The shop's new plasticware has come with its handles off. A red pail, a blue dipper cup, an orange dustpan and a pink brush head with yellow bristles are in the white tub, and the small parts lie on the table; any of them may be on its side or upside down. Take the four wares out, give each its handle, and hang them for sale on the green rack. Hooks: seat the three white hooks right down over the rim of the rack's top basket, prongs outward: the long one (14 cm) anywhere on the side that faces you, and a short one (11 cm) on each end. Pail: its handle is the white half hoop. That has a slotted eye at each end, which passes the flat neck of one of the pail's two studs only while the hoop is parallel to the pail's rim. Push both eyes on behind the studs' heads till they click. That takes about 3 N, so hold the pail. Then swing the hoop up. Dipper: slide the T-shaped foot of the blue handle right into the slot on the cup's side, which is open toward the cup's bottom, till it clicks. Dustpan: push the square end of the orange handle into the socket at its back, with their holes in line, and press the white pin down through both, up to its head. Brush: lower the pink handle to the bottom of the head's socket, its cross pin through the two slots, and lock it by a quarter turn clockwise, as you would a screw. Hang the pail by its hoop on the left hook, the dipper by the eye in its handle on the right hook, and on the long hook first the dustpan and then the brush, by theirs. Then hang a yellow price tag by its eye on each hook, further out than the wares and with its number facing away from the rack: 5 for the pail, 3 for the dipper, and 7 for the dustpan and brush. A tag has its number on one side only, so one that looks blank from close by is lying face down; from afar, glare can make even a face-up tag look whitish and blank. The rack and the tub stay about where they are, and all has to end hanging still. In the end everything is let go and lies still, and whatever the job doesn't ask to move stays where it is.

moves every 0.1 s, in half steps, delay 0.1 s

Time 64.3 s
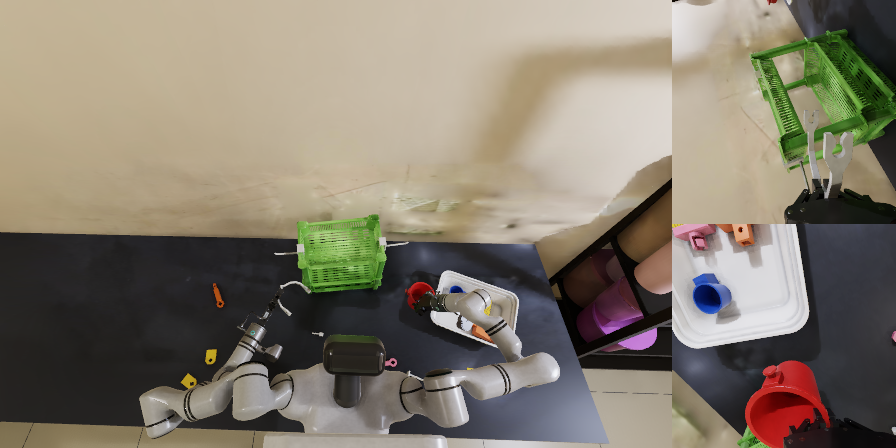C557 R562812365466589531451511413007e620744297 L449791370542505591470595509008e387750270

R253492458522412513493e422572606
R264484433524412513493e410560600
R288480415524416511493e404548588
R318476404524424509493e402536576
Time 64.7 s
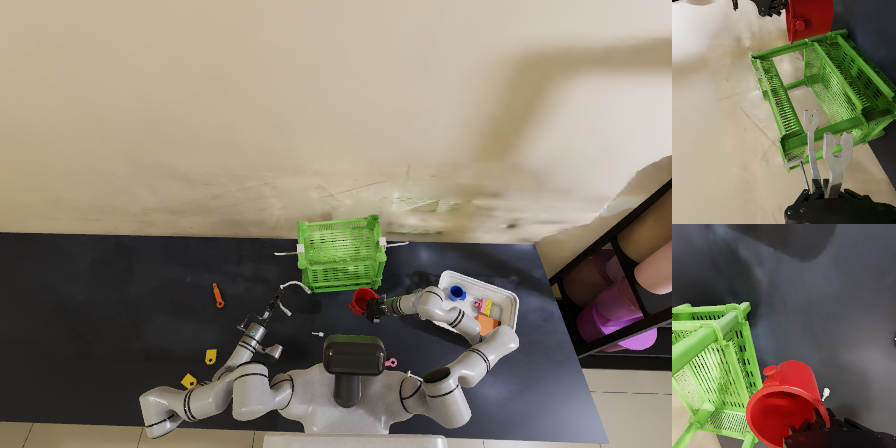C557 R521812357446582518501522402007e608757315 L449791370542505591470595509008e387750270

R356478407520436508493e411526558
R396482422516450506493e431518540
R439488451510470506493e457510523
R474494479504488504493e482504508
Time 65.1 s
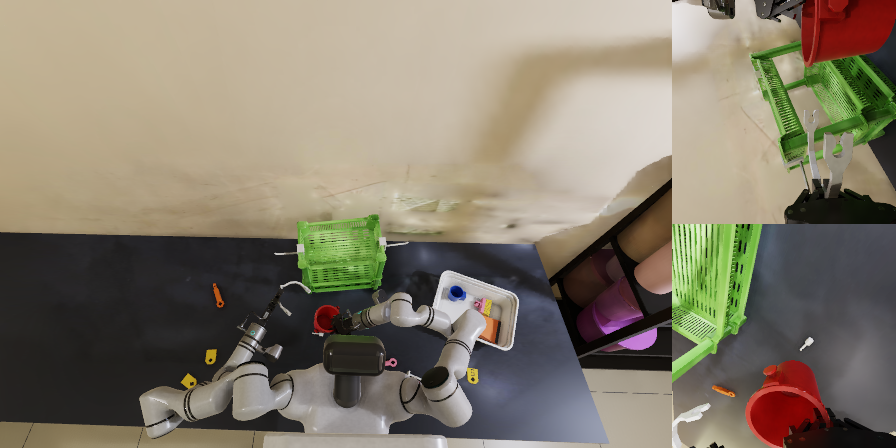C557 R490808338437578501544537418007e591763327 L449791370542505591470595509008e387750270

R492498496
R494496500
R494496500
R494498500
R496498500
R496498500
R496498500
R496498500
R496498500
hold
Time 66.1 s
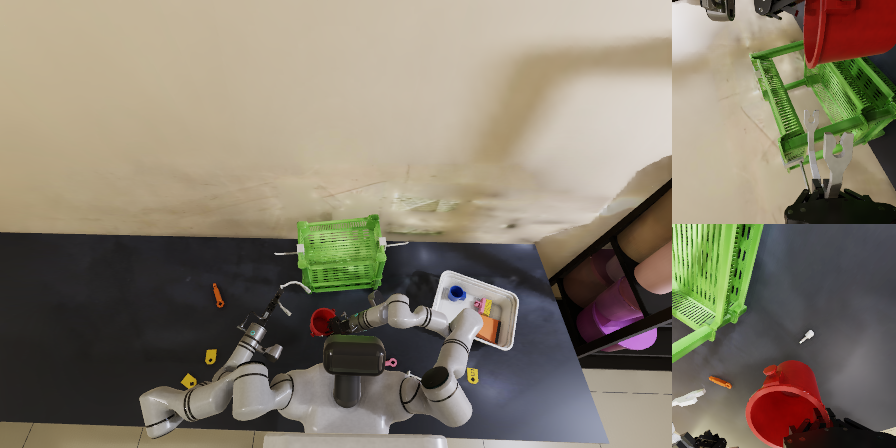C557 R489808337437577500546538420007e589763328 L449791370542505591470595509008e387750270

hold
R490496510e488496510
R467488531e467486527
R439476551e439476545
R421470554e423468550
